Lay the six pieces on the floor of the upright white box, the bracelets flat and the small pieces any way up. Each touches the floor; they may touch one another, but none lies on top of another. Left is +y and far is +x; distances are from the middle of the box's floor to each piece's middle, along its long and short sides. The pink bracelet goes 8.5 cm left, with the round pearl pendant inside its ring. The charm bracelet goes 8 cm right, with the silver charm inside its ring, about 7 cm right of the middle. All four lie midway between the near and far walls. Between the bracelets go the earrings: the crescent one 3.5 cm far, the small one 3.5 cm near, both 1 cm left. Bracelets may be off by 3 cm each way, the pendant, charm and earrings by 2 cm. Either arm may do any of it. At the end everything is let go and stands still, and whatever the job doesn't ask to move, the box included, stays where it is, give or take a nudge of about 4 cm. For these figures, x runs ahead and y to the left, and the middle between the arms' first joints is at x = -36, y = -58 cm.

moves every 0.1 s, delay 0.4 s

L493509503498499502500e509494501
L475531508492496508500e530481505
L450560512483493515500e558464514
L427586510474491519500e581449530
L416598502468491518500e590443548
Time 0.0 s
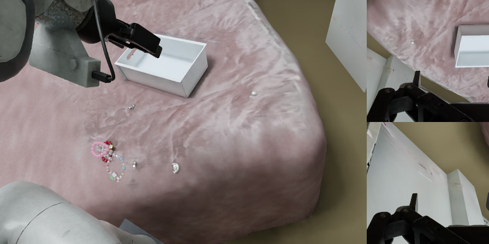C553 R614583261527586542415502552088e522542142 L460585355523589540415499553088e394539222

L422593493467492513500e581447561
L443570490473494507500e558459558
L470540492482497503500e533475543
L491516497491500500500
L501500501496501499500
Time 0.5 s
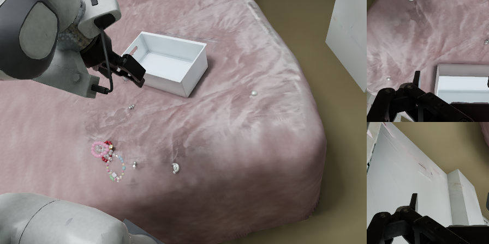C553 R614583261527586542415502552088e522542142 L439609356504598520411495545088e411530226

L504493503
L503492502
L503493501
L502495501
L500497501
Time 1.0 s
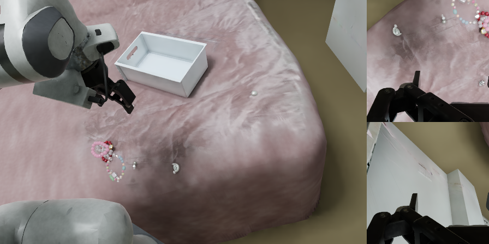C553 R614583261527586542415502552088e522542142 L427624354499600501409499541088e423521239

hold
hold
hold
hold
hold
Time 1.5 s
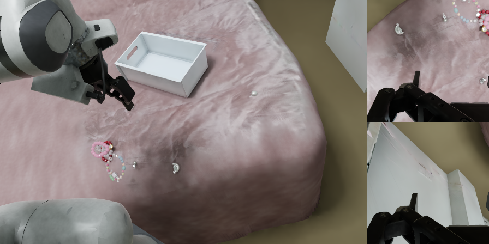C553 R614583261527586542415502552088e522542142 L428622354500600500409500542088e424521239

hold
hold
hold
L492508501500503501460
L484517501500506501460
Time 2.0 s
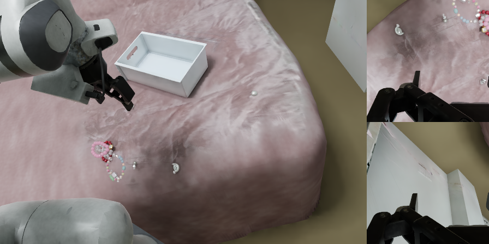C553 R614583261527586542415502552088e522542142 L428623354500600500409500542088e424520239

L476525502501509500460
L470532503501510501460
L467536503502510501466
L467537503502511502476
L468536503502511502486
L468536502502512502500
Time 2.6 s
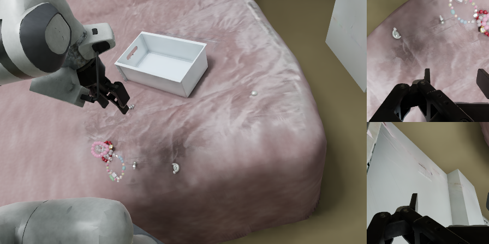C553 R614583261527586542415502552088e522542142 L425625354501600499412501547059e424520242

L468536502502512501500
L469536502501512501500
L469536502501512502500
L470536502501512502500
L479527501502509502500
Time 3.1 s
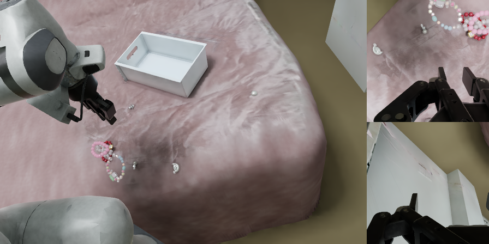C553 R614583261527586542415502552088e522542142 L414637356501600499418501557029e423517250

L482526500502508502500
L484524500502508502500
L484524500502508502500
L488519499501506502500
L490518499501505502500
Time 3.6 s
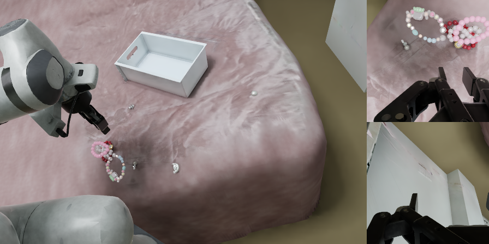C553 R614583261527586542415502552088e522542142 L404647357501600499425502567029e421515261

L492515499502504502500
L492514500502504502500
L492513500502503502500
L493513500502503502500
L493512500502503501500
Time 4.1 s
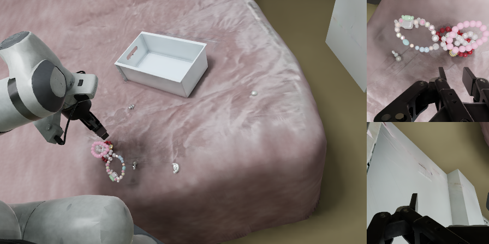C553 R614583261527586542415502552088e522542142 L400654357501600498430502571029e420514268

L494512500502503501500
L495509500502502501500
L498507500
L499504501
L500503501
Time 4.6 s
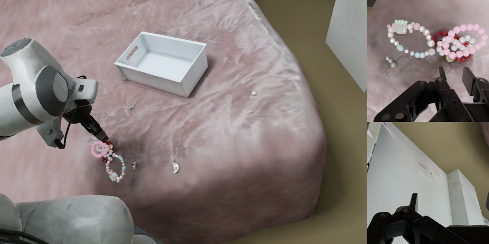C553 R614583261527586542415502552088e522542142 L398657357501600499431501572029e419514272

hold
hold
hold
L502502498
L503501498
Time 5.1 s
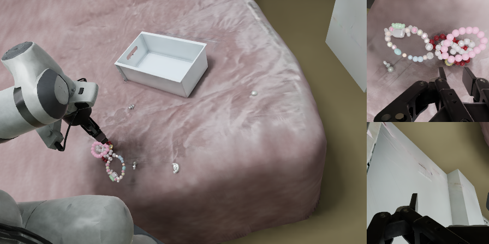C553 R614583261527586542415502552088e522542142 L397659357500600499432501573029e419514275

L502500498
L501499499
L501499499
hold
hold
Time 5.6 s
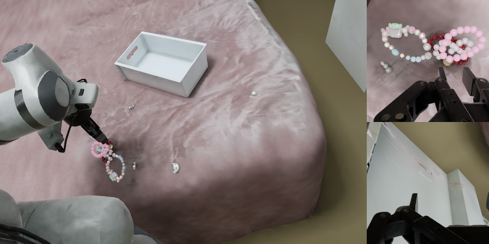C553 R614583261527586542415502552088e522542142 L397660357500600500432500574029e419514275

hold
L501498500
hold
hold
hold
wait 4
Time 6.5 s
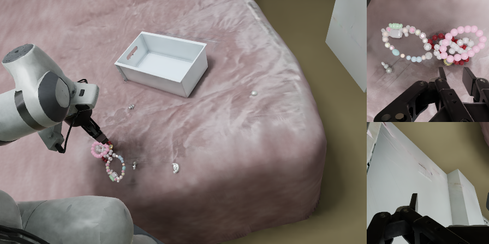C553 R614583261527586542415502552088e522542142 L397660357500600501433499574029e419514275

hold
L496505495499508500500
L492510490499517500500
L489515486500524500500
L486518484500528500500
L487520486500526500500
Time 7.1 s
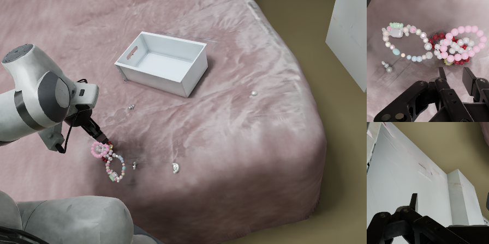C553 R614583261527586542415502552088e522542142 L397659357500600501432499574029e418514274

L489521489500523500500
L490520493500519500500
L492519497500513500500
L493518499500509500500
L494517501499505500500
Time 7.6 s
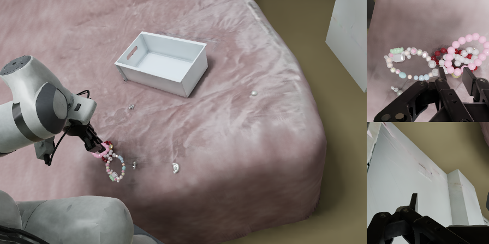C553 R614583261527586542415502552088e522542142 L394663352500600500453499588029e417514275

L495515501499503500500
L496514503
L497514504
L496512504
L495510504
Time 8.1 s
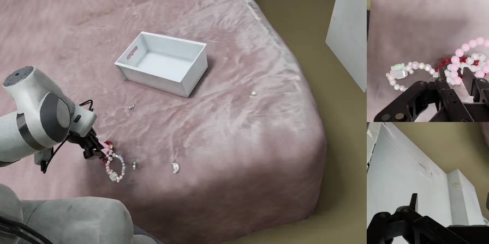C553 R614583261527586542415502552088e522542142 L393668350500600501464499593029e416514279

L494507504
L494505504
L494505504
L494504504
L494504504
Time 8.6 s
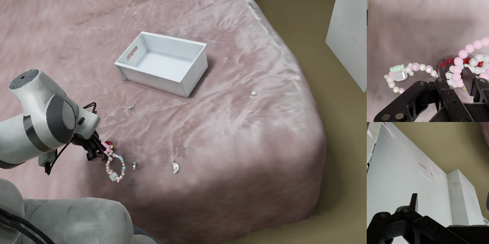C553 R614583261527586542415502552088e522542142 L394671350500600500464500593029e417515283

L495503504
L497502503
L499501501
hold
hold
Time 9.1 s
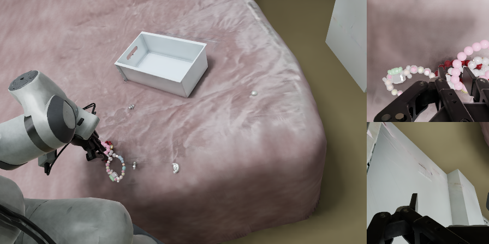C553 R614583261527586542415502552088e522542142 L393671350500600500465500594029e417515285

hold
L500499500501500500470
L500499500501500500470
L500500499500500500473
L501500498500500500483
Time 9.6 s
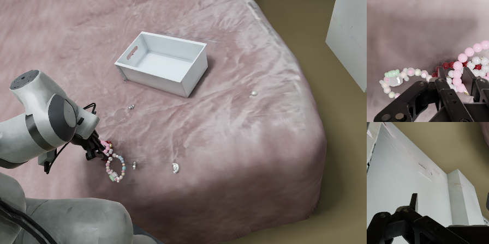C553 R614583261527586542415502552088e522542142 L392672351500600500465500594029e417515287

L501500498500500500488
L501500498500500500488
L501500498500500500488
L501500498
L501500498
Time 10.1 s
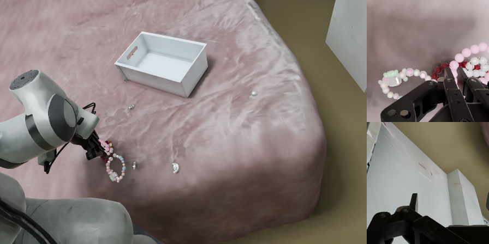C553 R614583261527586542415502552088e522542142 L392672351500600500465500594011e417515286

L501500498
hold
L499492501
L497485503
L490474511
L483465518
L477455524
L474449526
L478446521
L482446515
L489460507
L493473503
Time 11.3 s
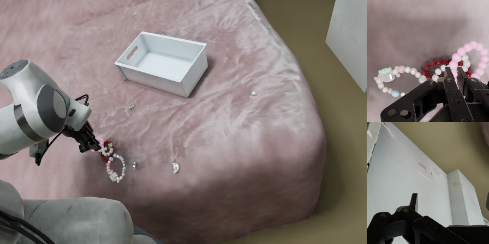C553 R614583261527586542415502552088e522542142 L390666355500600501467499594011e416515281

L496485499
L496492498
L496494499
L496494499
L496494500
